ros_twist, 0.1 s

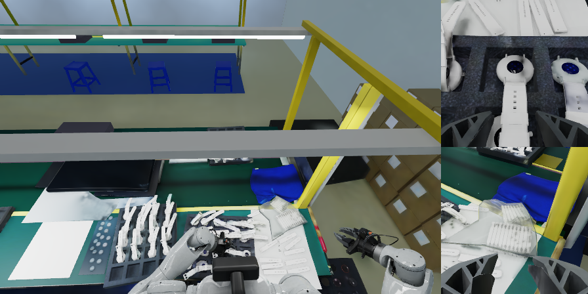R 257 -511 273, 72 39 -57, 49 -87 3, 32. L 259 -43 46, -6 -70 -72, -100 8 1, 35. Camera -82 51 1178, 71 -3 -71, -3 -100 1

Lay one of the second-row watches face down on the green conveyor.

right_twist: {linear: {x: 0.000, y: 0.000, z: 0.000}, angular: {x: 0.00, y: 0.00, z: 0.00}}
right_gripper: {position: 0.032}
left_twist: {linear: {x: -0.001, y: -0.005, z: -0.005}, angular: {x: -0.01, y: -0.06, z: -0.07}}
left_gripper: {position: 0.000}
